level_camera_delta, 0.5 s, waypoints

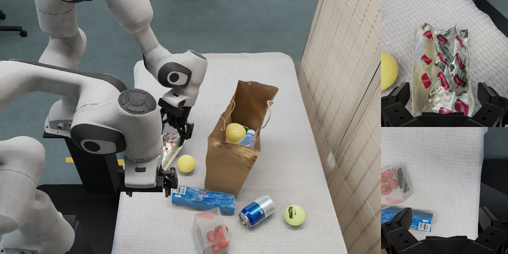R -106 818 490, -2 100 -1, -100 -2 1, 85. L -77 1048 853, -31 86 -39, -79 0 62, 85. Camera 1108, 0 75 66, 100 0 0

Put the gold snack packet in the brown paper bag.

R500500500500500500501 L497515497500500499499
